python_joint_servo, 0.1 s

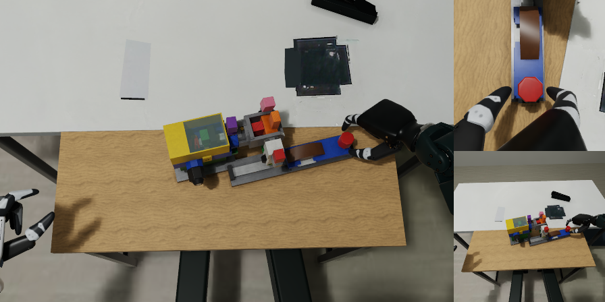R joints -43 -45 29 19 -23 -10 36, 500 -213 65, -8 49 -87, 97 24 4, 42, tips 9 66 189, 25 126 187, 7 87 132, -14 98 127, -34 112 121. L joints 17 71 -12 -20 -2 -20 48, 324 350 229, 56 -83 0, 70 47 54, 38, tips 10 97 186, 0 141 196, 15 94 146, 37 102 140, 57 114 131. Camera 180 39 1017, 29 0 -96, 1 -100 0
right.servo_j([-0.748, -0.794, 0.505, 0.326, -0.393, -0.167, 0.626])
right.gripper.move(0.042)
right.move_thumb(0.009, 0.066, 0.189)
right.move_index(0.025, 0.126, 0.187)
right.move_middle(0.007, 0.087, 0.132)
right.move_ring(-0.014, 0.098, 0.127)
right.move_little(-0.034, 0.112, 0.121)
left.servo_j([0.296, 1.247, -0.206, -0.351, -0.031, -0.349, 0.834])
left.gripper.move(0.038)
left.move_thumb(0.010, 0.097, 0.186)
left.move_index(0.000, 0.141, 0.196)
left.move_middle(0.015, 0.094, 0.146)
left.move_ring(0.037, 0.102, 0.140)
left.move_little(0.057, 0.114, 0.131)

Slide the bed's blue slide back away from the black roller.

right.servo_j([-0.762, -0.809, 0.498, 0.328, -0.376, -0.180, 0.644])
right.gripper.move(0.048)
right.move_index(0.025, 0.125, 0.187)
left.gripper.move(0.042)
left.move_thumb(0.010, 0.098, 0.185)
left.move_index(0.000, 0.140, 0.196)
